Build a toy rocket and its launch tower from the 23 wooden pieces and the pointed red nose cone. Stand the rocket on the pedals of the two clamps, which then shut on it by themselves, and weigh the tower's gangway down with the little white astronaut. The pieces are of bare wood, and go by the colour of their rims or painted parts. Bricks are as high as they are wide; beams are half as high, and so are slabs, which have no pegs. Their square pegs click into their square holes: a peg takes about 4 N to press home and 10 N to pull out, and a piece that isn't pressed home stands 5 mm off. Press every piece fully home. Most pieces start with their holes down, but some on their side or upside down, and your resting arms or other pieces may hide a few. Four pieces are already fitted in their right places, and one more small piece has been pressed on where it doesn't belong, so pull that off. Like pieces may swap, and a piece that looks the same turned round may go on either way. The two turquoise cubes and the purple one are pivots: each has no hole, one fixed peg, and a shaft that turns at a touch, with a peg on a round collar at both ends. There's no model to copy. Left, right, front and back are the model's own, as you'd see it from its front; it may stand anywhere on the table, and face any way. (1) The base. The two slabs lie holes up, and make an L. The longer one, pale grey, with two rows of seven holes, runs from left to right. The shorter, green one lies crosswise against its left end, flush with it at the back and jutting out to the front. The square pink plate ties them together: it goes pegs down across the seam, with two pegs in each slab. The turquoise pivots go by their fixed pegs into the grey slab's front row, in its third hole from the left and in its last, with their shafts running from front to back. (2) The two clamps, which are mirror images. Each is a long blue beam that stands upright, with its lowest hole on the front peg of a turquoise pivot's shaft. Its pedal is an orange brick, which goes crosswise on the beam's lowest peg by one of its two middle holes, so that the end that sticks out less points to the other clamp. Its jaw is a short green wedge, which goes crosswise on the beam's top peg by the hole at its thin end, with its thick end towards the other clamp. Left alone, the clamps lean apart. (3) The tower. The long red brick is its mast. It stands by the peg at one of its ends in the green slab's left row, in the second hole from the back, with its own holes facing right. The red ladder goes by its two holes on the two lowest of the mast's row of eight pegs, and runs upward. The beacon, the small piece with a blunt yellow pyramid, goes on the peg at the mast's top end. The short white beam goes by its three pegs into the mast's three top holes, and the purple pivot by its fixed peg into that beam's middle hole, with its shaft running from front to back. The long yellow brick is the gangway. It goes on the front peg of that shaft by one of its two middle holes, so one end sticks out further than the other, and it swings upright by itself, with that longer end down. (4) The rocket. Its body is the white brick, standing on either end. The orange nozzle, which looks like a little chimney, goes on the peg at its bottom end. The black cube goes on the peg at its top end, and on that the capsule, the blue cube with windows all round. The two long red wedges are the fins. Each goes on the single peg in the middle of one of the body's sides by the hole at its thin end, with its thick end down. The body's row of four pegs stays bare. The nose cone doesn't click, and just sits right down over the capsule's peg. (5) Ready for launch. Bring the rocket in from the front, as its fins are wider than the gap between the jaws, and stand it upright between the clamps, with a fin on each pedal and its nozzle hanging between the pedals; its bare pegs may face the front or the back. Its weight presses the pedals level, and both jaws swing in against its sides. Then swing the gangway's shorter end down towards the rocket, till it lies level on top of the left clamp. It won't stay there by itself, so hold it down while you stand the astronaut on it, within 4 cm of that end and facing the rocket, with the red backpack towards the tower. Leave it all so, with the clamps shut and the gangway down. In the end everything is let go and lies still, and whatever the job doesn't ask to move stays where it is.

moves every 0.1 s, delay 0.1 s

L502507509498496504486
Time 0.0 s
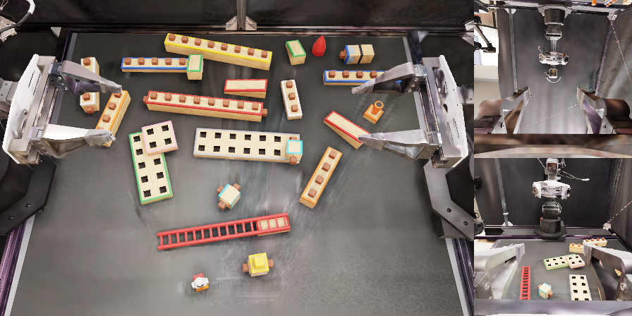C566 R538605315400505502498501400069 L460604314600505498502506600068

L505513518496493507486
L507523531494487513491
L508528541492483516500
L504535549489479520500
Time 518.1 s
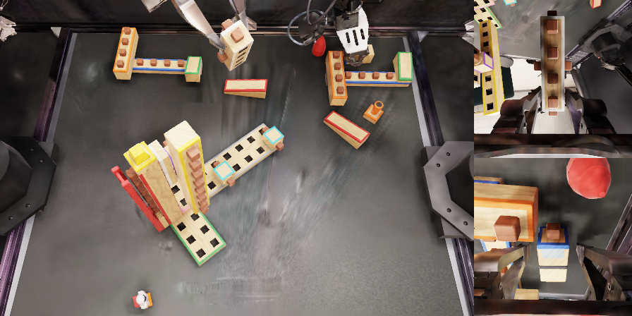C566 R569678399526596501505499400047 L499597337553563443583477551031

R500500500500499500461
R500500500500500500471
R499500500500500500471
R500500500500500500471
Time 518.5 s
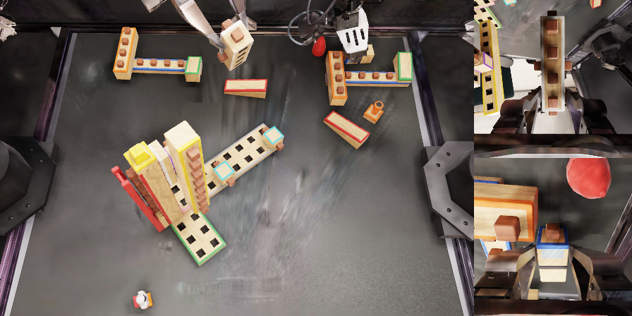C566 R569678399526596501505499400031 L499597337553563443583477551031

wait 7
R499488500
R500477500
R495458499500499504490
R489442498501498508490
R480431492501495515490
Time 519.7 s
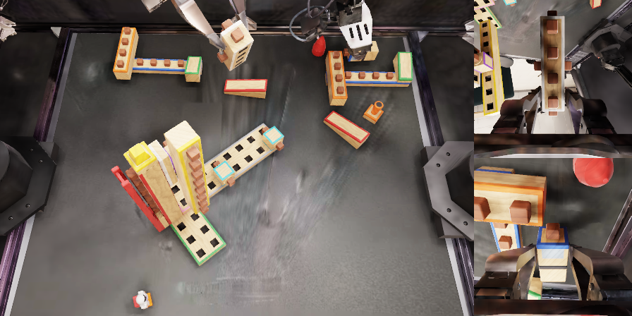C566 R570671397526596498507497400031 L499597337553563443583477551031

R475428485501493520490
R472425479501491523490
R471425475501490524490
R466428472502489525490
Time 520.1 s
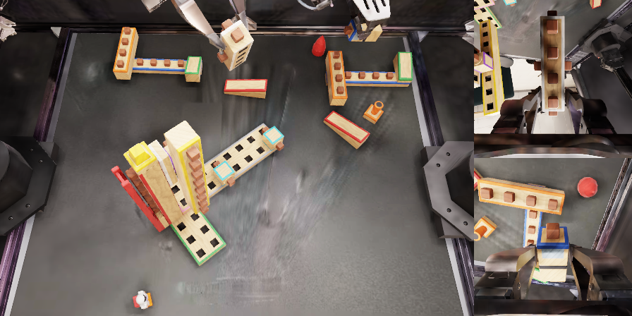C566 R562649391505600499516498401031 L499597337553563443583477551031

R461432470502489525490
R452436468502489525490
R445440465502488525490
R445442462501487524490
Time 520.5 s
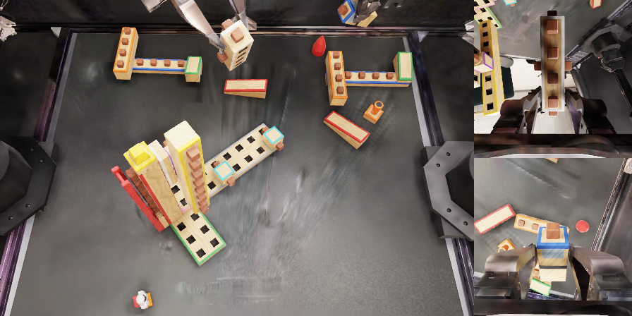C566 R550628382478598498527505404031 L499597337553563443583477551031

R447441460501488524490
R452439457501488523490
R456437455501487524490
R461436452500487524490
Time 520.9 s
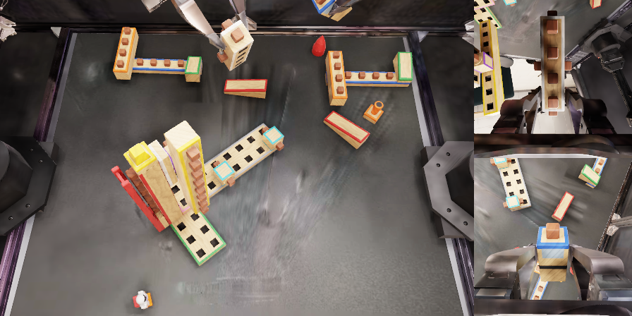C566 R534610369454589494538513409031 L499597337553563443583477551031

R465436451499487523490
R470434448499486523490
R474434447499486522490
R481433445499486522490
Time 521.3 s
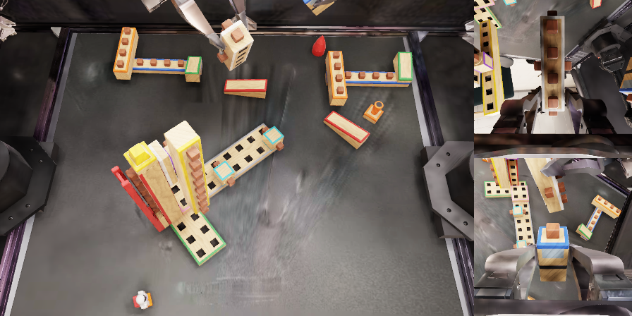C566 R523591353436575485547523415031 L499597337553563443583477551031

R485434443498486522490
R491434443498485522490
R495435442497485521490
R484452450497487518490
